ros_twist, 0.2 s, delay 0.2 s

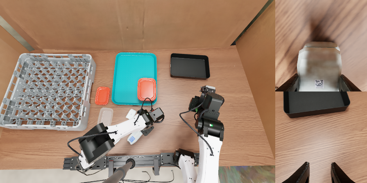R 286 -341 234, 68 -22 -70, -29 -96 2, 21. L 182 -61 34, 0 3 -100, -73 -68 -2, 44. Camera 54 -33 945, 37 0 -93, -4 -100 -1

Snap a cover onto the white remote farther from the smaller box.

right_twist: {linear: {x: 0.000, y: 0.000, z: 0.000}, angular: {x: 0.00, y: 0.00, z: 0.00}}
right_gripper: {position: 0.022}
left_twist: {linear: {x: 0.058, y: -0.072, z: 0.096}, angular: {x: -0.30, y: -0.19, z: -0.01}}
left_gripper: {position: 0.000}
